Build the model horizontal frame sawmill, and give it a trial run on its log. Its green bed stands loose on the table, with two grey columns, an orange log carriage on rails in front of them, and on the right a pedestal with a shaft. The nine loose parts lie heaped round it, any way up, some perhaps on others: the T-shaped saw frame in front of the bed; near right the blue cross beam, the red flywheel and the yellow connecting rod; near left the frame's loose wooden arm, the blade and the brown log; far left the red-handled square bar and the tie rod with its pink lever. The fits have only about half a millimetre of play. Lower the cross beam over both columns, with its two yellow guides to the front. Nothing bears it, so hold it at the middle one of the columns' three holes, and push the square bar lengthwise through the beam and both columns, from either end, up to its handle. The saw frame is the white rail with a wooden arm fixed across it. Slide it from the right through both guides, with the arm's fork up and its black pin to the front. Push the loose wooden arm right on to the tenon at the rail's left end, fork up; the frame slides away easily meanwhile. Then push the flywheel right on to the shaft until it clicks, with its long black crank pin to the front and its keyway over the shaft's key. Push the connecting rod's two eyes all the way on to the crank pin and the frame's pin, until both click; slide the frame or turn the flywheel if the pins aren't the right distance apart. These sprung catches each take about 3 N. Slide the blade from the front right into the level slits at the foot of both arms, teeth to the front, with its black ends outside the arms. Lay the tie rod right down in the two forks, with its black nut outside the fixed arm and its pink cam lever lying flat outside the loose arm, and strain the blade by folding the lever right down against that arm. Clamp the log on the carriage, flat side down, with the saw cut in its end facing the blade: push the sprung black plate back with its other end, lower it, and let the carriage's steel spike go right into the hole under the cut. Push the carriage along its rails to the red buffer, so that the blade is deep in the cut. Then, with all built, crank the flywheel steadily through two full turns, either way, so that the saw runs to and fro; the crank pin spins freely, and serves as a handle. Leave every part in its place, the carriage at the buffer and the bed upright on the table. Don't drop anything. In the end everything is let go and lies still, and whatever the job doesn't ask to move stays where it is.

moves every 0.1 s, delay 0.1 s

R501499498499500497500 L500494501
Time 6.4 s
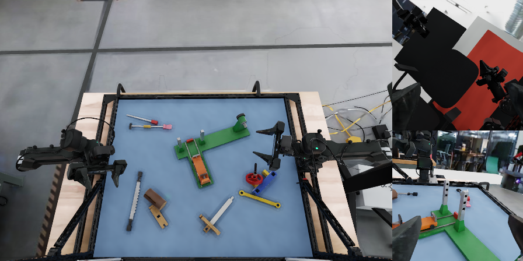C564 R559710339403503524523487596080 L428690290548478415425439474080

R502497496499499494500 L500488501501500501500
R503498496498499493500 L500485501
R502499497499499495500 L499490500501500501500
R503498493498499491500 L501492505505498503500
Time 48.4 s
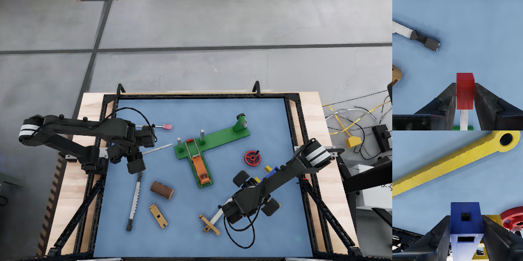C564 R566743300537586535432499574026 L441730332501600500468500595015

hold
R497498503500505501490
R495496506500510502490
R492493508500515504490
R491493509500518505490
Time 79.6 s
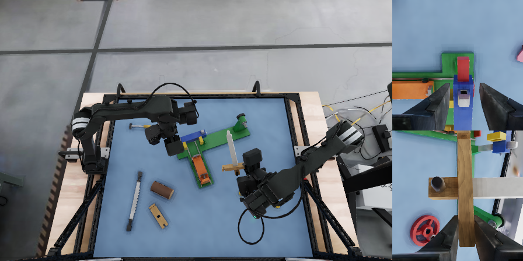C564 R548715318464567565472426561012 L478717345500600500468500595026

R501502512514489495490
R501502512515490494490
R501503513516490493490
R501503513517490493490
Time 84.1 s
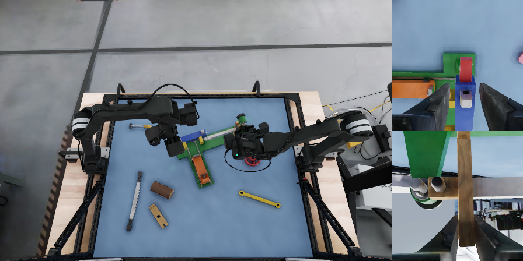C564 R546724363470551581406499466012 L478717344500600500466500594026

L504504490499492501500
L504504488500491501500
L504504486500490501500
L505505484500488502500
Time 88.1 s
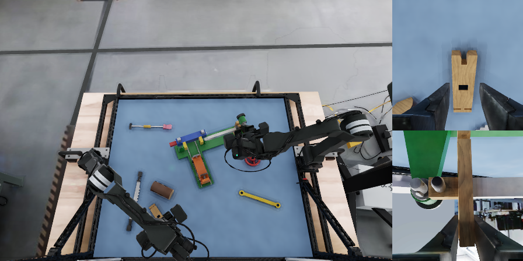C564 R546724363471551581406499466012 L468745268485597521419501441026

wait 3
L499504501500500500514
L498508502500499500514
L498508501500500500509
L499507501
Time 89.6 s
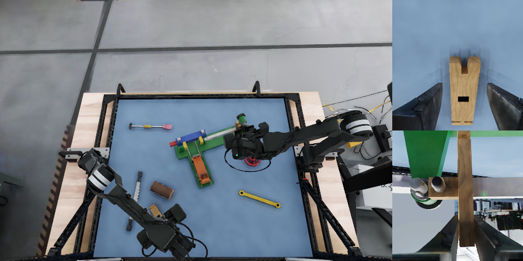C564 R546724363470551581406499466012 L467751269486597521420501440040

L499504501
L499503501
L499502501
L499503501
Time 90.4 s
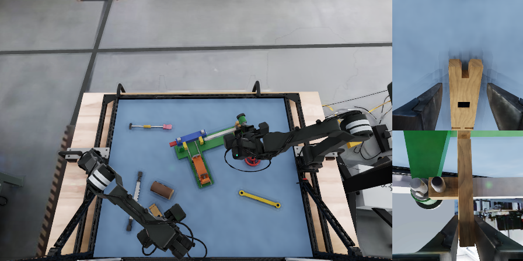C564 R546724363470551581406499466012 L466753269485597521420501440040

L500502501
L499503501
L499503501
L499503501
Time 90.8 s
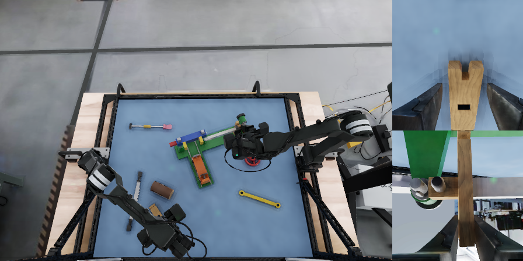C564 R546724363470551581406499466012 L466754269485597521420501440040

L500502501
hold
hold
hold
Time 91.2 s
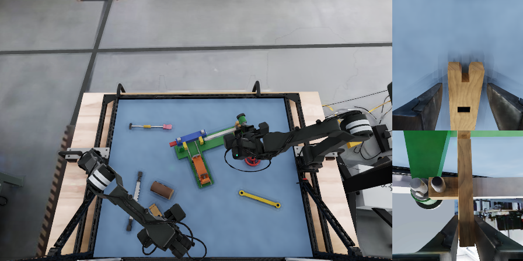C564 R546724363471551581406499466012 L466755270486597521420501440040

hold
L500500500500500500460
L500501500500500500460
L500500500500500500473
L499500500500500500473
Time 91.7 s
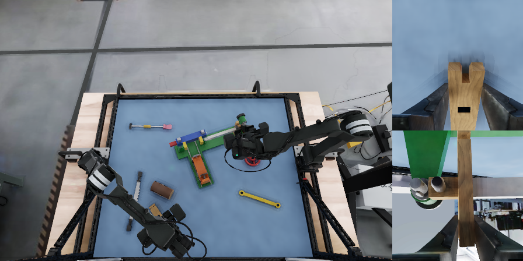C564 R546724363471551581406499466012 L466755270485597521420501440028

L500500501500500500473
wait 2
L499498500
L500496500
L500492500
L500487500
L500484501
L500488500
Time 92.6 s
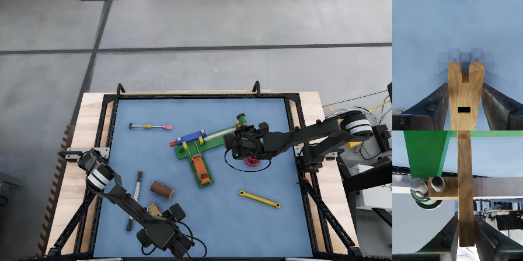C564 R546724363471551581406499466012 L466751270486597521420501440028

L500489500
L500486500
L500484500
L500487501
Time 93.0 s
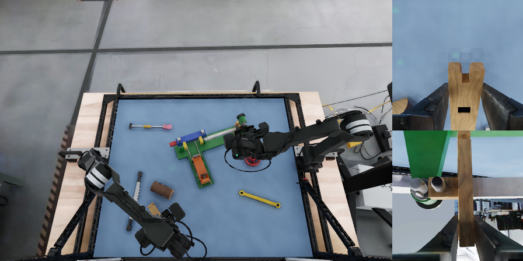C564 R546724363471551581406499466012 L466746269486597521420501440028

L500493500
L500498500
hold
hold
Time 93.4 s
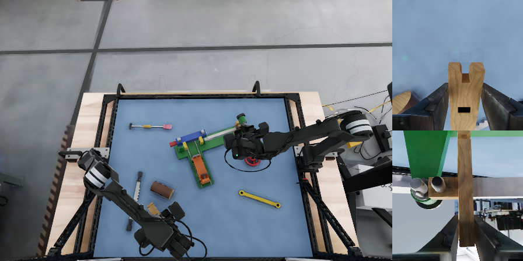C564 R546724363471551581406499466012 L466744270486597521420501440028

hold
hold
L501498501500499499490
L504494504499498496490
L507491510497496492490
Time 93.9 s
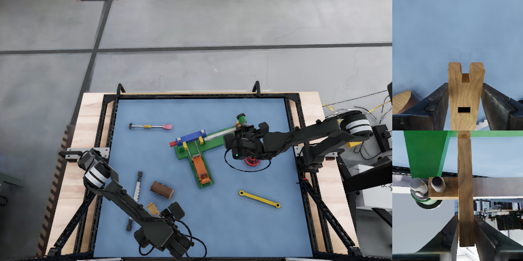C564 R546724363471551581406499466012 L466743270487597521420502440028

L511486515496493487490
L512483520495491484490
L512480525494489481490
L510479529493488480490
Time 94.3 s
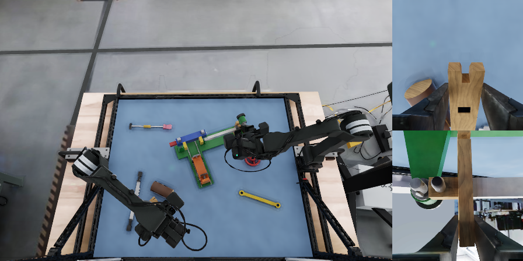C564 R546724363471551581406499466012 L470737276503599515427512432028

L509479532493487478490
L506479534492486478490
L503481535492485478490
L501484534492486479490
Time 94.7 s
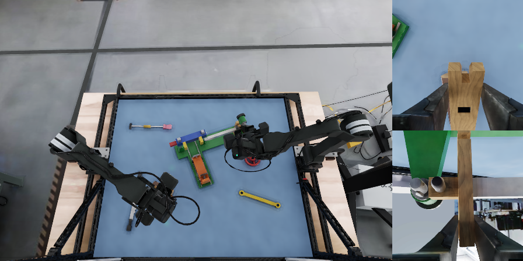C564 R546724363471551581406499466012 L473728291534594508450525417028

L498487532493487480490
L497490529494488482490
L496492525495490486490
L497494519496492489490
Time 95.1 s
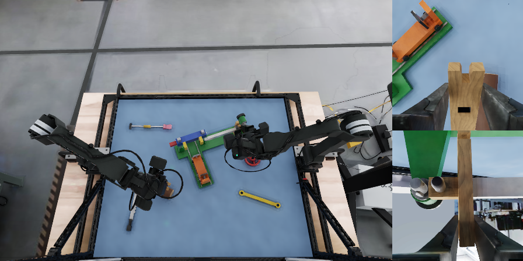C564 R546724363470551581406499466012 L471723302555583508471528408028

L497497511497495494490
L499499504499498497490
hold
hold
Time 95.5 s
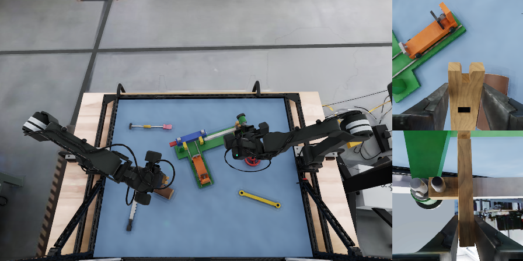C564 R546724363470551581406499466012 L471723305560580508476527407028

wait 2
L501501501
L502502502499499498490
L505503504498497496490
L508504507497495494490
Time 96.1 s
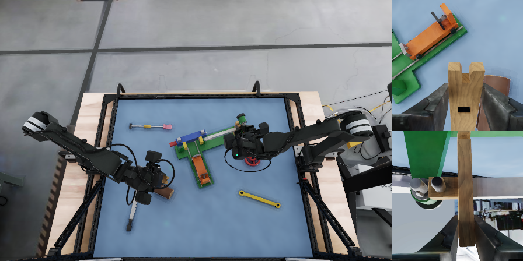C564 R546724363471551581406499466012 L472724306562578508478527406028

L510504510497494491490
L510506512496494490490
L510506514496493489490
L510505516496492487490
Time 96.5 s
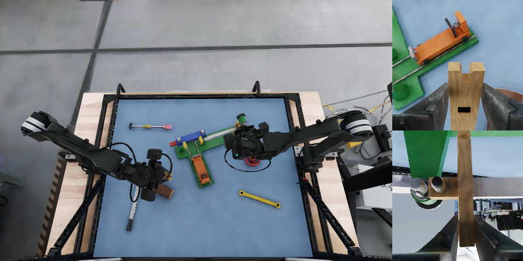C564 R546724363471551581406499466012 L475725310570571510488525404028

L508504519495491486490
L506503521495491486490
L503502522495491486490
L501500523495491485490
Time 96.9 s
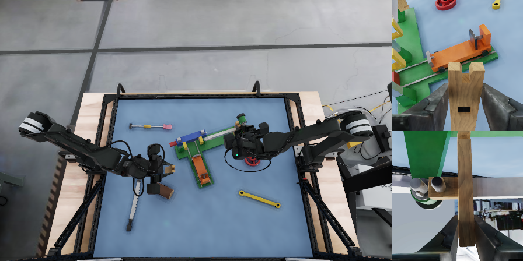C564 R546724363470551581406499466012 L478727317580558515504520402028

L498500524495490485490
L495498523495490486490
L492498522496491487490
L491497521496492487490
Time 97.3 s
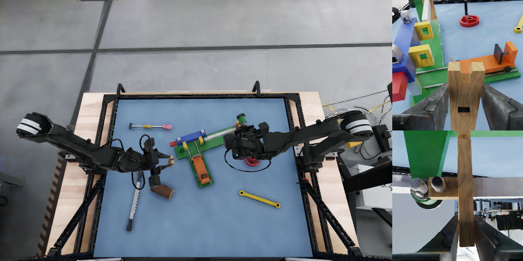C564 R546724363470551581406499466012 L477727326588542523520511403028

L490496520497493488490
L490496516497494490490
L491497513498495492490
L493498510498496495490
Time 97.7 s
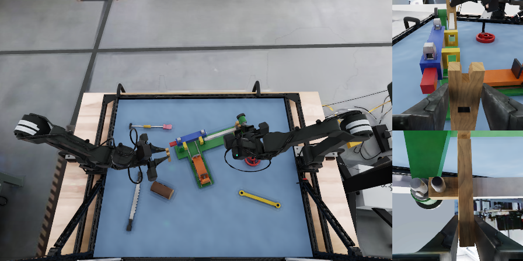C564 R546724363471551581406499466012 L472726334591528531531503405028

L496498506499498497490
L498500502
hold
hold
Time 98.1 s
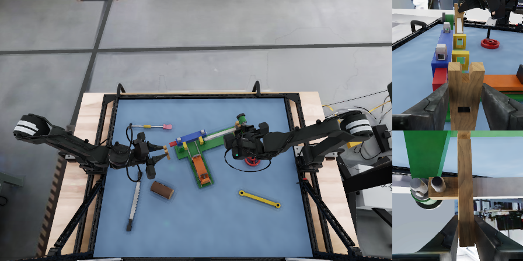C564 R546724363471551581406499466012 L471725335591526532533501406028

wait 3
R498500499
R496500499501500501490
R496499499
R496499499
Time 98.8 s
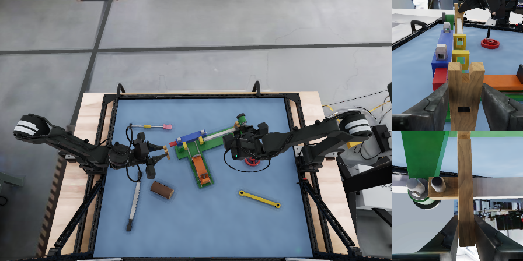C564 R545724363470551581406499466012 L471725335591526532533501406028

R497500499
R497500499
R497500499
R497500499
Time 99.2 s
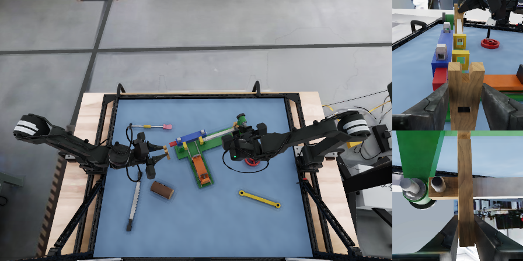C564 R544723362470550581406499466012 L471725335591526532533501406028

R496500498
R494499498
R495499499
R496500499
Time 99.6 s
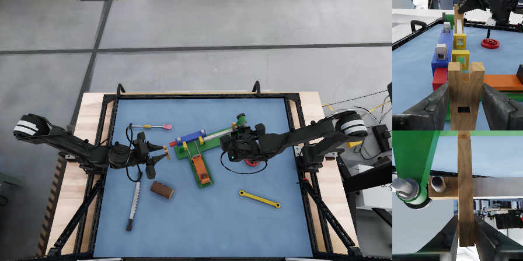C564 R542723362470550581406499466012 L471725335591526532533501406028

R496500498
R496500499
R497500499
R497499499
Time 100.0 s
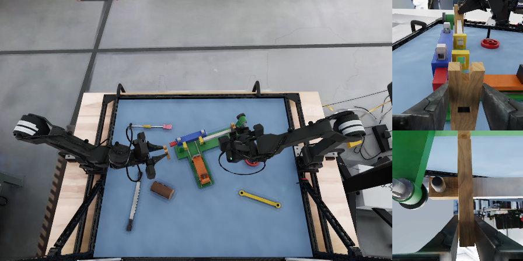C564 R541724361470550581406499466012 L471725335591526532533501406028

R497499499
R496500498
R495500498
R495499498
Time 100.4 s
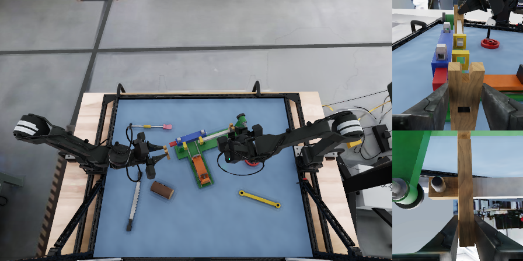C564 R539724361470550581406499466012 L471725335591526532533501406028

R495499499
R496499499
R496500498
R496500498
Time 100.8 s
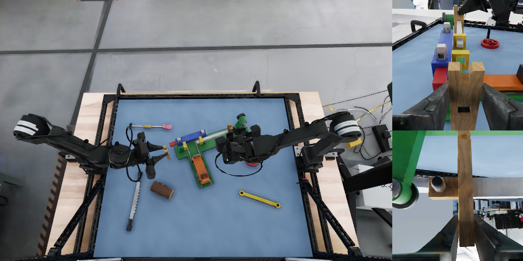C564 R537723360470550581406499466012 L471725335591525532533501406028

R497500499
hold
hold
hold
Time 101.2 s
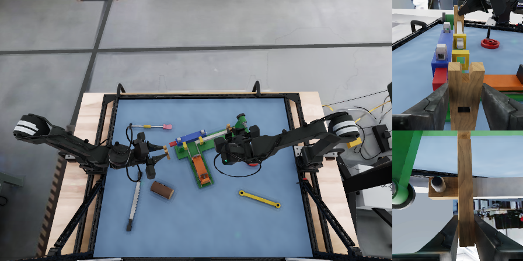C564 R537723360470550581406499466012 L471725335591525532533501406028

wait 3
R497500498
R494500498
R492500497
R491500497
R490500497
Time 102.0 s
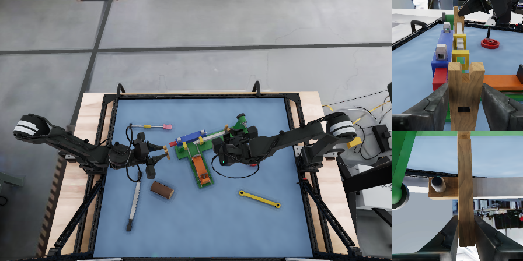C564 R534724359470550581406499466012 L471725335591526532533501406028

R490499497
R491499496
R490500496
R491499497
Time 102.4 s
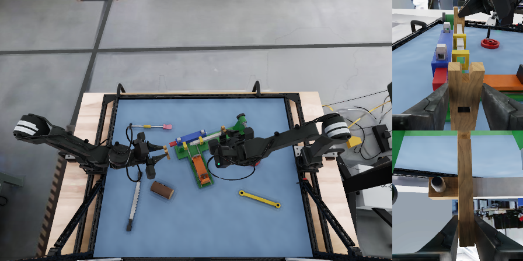C564 R530723358470550581406499466012 L471725335591526532533501406028

R494500498
R496500499
R497500499
R498500499
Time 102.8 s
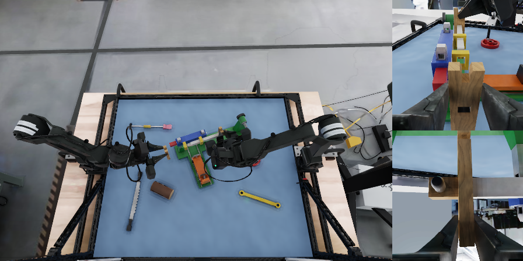C564 R528723357470550581406499466012 L471725335591526532533501406028

R498500499
R497500499
R497500499
R496499499
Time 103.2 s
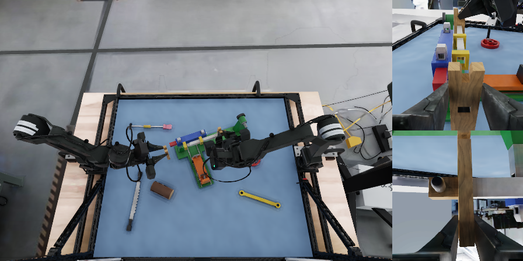C564 R527723356470550581406499466012 L471725335591526532533501406028

R495500498
R496500499
R496501499
R497500499
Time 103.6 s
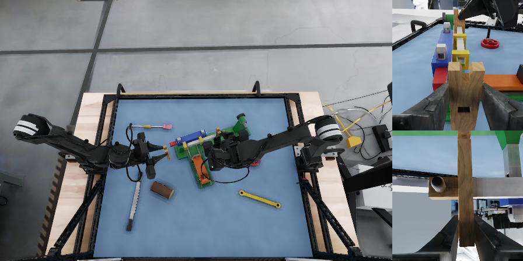C564 R525723356470550581406499466012 L471725335591526532533501406028

R497499499
R498500499
R498500499
R497500499
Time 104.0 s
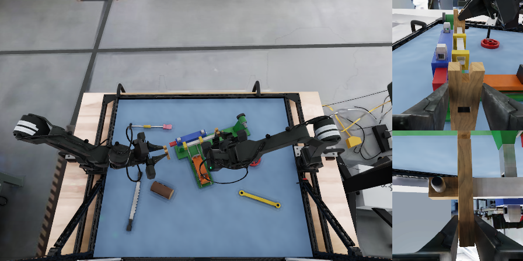C564 R524723355470550581406499466012 L471725335591526532533501406028

R496500499
R493500498
R490499497
R489499496
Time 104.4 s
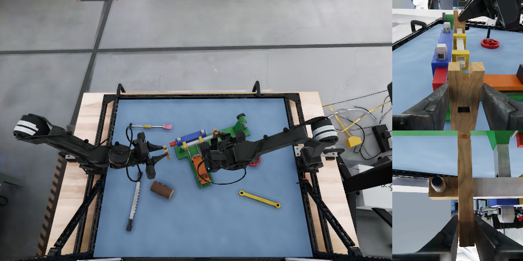C564 R522723355470550581406499466012 L471725335591526532533501406028

R491500497
R492500497
R494500498
R496500499
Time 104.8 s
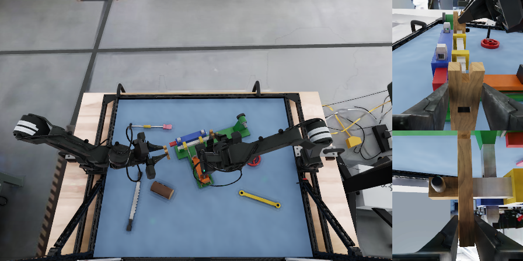C564 R518723353470550581406499466012 L471725335591526532533501406028

R497500499
R496500499
R495500498
R495500498
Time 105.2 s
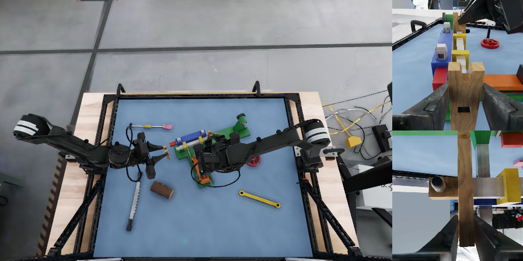C564 R516723353470550581406500466012 L471725335591526532533501406028

R498500499
hold
hold
hold
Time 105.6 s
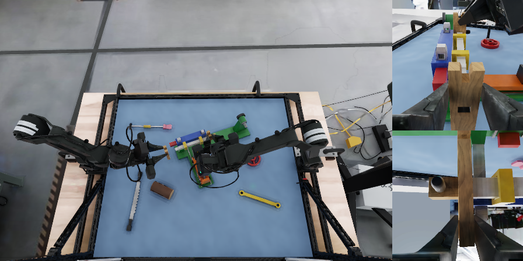C564 R515723352470550581406500466012 L471725335591526532533501406028

hold
L503499501
L505500502
L508499503
L509499503
L506499502
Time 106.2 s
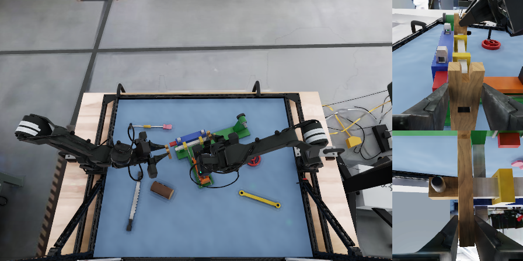C564 R515723352470550581406500466012 L474725336591526532533501406028

L505500502500499500490
L506500502
L506499502
L505500502
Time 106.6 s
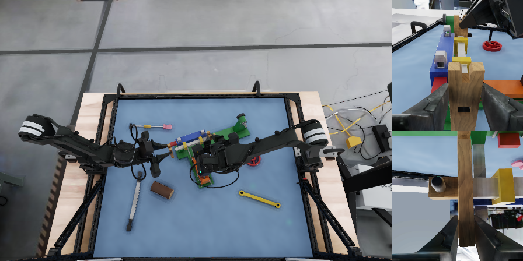C564 R515723352470550581406500466012 L476725337591525533534501406028

L506500502
L506500502
L504500501
L503499501
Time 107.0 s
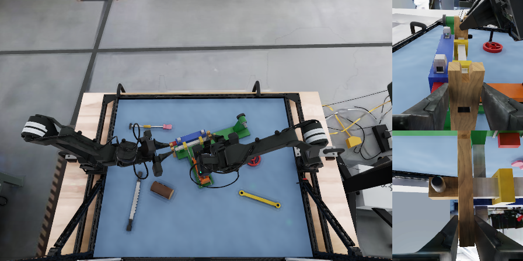C564 R515723352470550581406500466012 L478725338591526533534501406028

L503500500
L503500500
L504500501
L504500501
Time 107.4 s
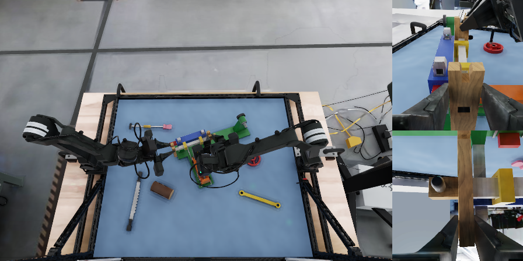C564 R515723352470550581406500466012 L479725338591526533534501406028

L503500501
L503500501
L503500501
L503500500
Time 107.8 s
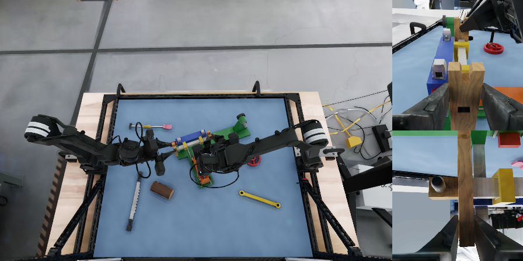C564 R515723352470550581406500466012 L480725338591526533534501406028

L503500501
L503500501
L502500501501500500490
L502500501
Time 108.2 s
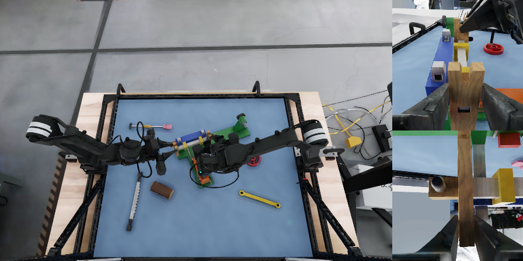C564 R515723352470550581406500466012 L481725339591525533534501406028

L503499501
L502500500
L502500500
L503500501
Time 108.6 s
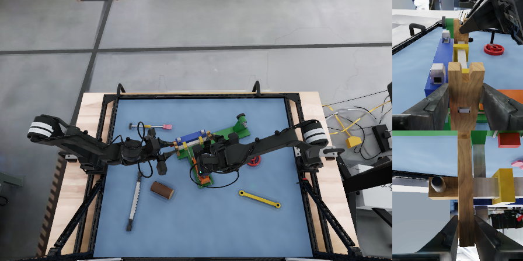C564 R515723352470550581406500466012 L482725339591525533534502406028

L503499501
hold
hold
hold
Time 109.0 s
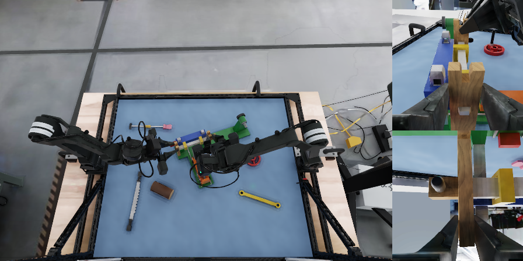C564 R515723352470550581406500466012 L483725339591525533534502406028

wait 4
R499500500500500500540 L500500500500500499514
R500500500499500500540 L500500500500500499509
R500501500499500500540 L499501500500500500507
R500501500500500500540 L499502501
R500500500500500500528
